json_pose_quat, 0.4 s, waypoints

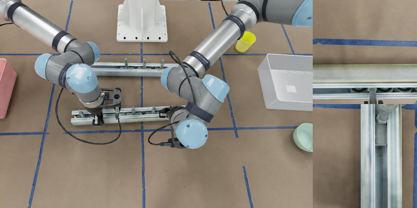R 538 -175 24, 0 0 -100, 100 3 0, 54. L 533 120 72, -59 -1 -81, 2 -100 -1, 18. Camera 853 -6 814, -42 7 -91, 5 100 5
{"right": {"position": [0.538, -0.175, 0.024], "rotation": [0.000, -0.698, -0.716, 0.000], "gripper": 0.054}, "left": {"position": [0.533, 0.120, 0.072], "rotation": [0.001, -0.951, -0.012, 0.308], "gripper": 0.018}}

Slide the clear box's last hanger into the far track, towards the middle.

{"right": {"gripper": 0.014}, "left": {"position": [0.533, 0.062, 0.072], "rotation": [0.000, -0.951, -0.011, 0.308], "gripper": 0.000}}
